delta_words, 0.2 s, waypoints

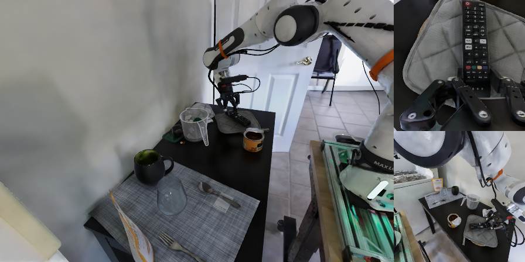R 170 488 910, 23 85 -47, -89 -1 -45, 42. Camera 530, -2 55 83, 100 4 0

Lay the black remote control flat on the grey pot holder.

R right 0 tipaway 1 close 39
